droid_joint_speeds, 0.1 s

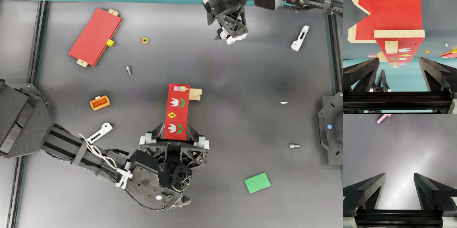R joints -35 20 3 3 60 117, 253 -82 84, 3 13 -99, -89 -44 -9, 41. L joints -22 31 -5 42 85 58, -32 18 93, 71 -3 -71, 4 100 0, 60. Camera -173 14 812, 25 2 -97, 3 -100 -1

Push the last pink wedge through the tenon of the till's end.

[-0.28, -0.06, 0.33, 0.03, -0.33, 1.40, 0.30, 0.00, 0.00, 0.00, 0.00, 0.00, 0.00, 0.00]
